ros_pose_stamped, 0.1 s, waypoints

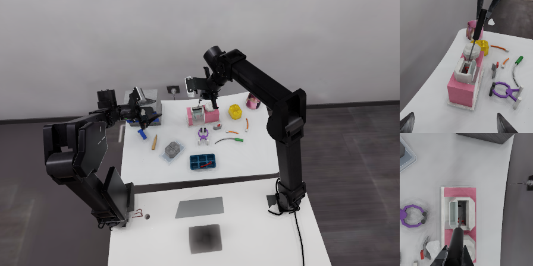R 417 -38 217, 15 42 -90, 98 9 20, 11. L 389 152 206, 31 -88 -35, -94 -33 0, 67. Camera -115 12 931, 46 -3 -89, -10 -100 -2
right_pose: {position: {x: 0.4168, y: -0.0383, z: 0.2175}, orientation: {x: -0.642, y: -0.732, z: -0.211, w: 0.083}}
right_gripper: {position: 0.0113}
left_pose: {position: {x: 0.3891, y: 0.1521, z: 0.2057}, orientation: {x: 0.671, y: -0.475, z: 0.464, w: 0.329}}
left_gripper: {position: 0.0666}

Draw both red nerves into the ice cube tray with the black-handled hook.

right_pose: {position: {x: 0.4197, y: -0.0400, z: 0.2165}, orientation: {x: -0.641, y: -0.735, z: -0.207, w: 0.078}}
right_gripper: {position: 0.0000}
left_pose: {position: {x: 0.3890, y: 0.1521, z: 0.2056}, orientation: {x: 0.669, y: -0.478, z: 0.465, w: 0.329}}
left_gripper: {position: 0.0675}
